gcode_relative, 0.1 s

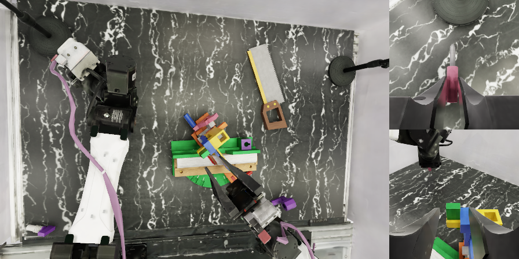R 339 34 228, 77 63 12, 63 -78 1, 39. L 562 354 86, 51 68 -53, 77 -64 -7, 13. Camera 458 179 723, -6 -18 -98, 2 -98 18

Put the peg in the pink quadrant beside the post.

T1 G91 G1 X0.0 Y0.0 Z0.0 A0.0 B0.0 C0.0 S39.0
T2 G91 G1 X-3.5 Y-0.9 Z3.5 A-0.6 B2.6 C-2.9 S0.0
